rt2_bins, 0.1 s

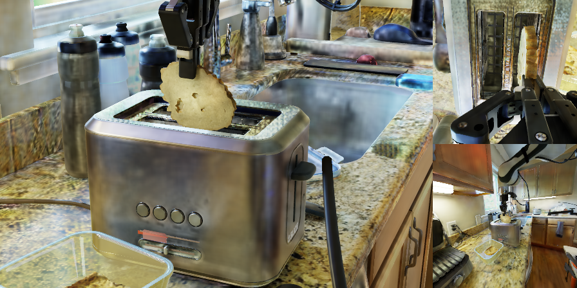R 602 -41 262, 4 1 -100, -18 98 0, 8. Camera 153 630 444, 49 -80 -33, -85 -52 0

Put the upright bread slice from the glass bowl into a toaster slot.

0 128 128 120 128 127 128 230
